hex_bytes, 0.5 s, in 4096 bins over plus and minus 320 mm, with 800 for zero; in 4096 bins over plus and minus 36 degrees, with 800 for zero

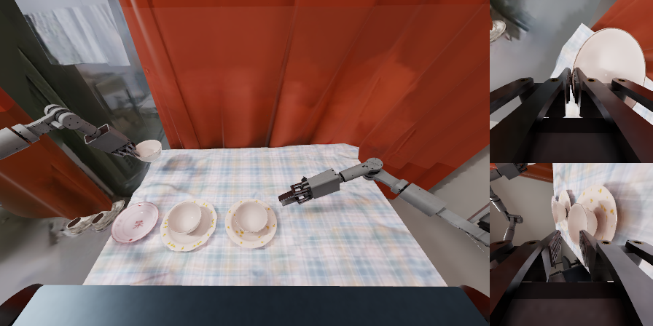R 145 541 342, -89 43 -15, 43 90 7, 27. L -536 535 599, 12 90 42, 85 -31 43, 5. Base. Camera 696, 0 71 71, 100 1 0

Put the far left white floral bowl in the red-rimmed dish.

7FE8027FF800800800A7A58B64975B6A3715C3DFFF8008007E8
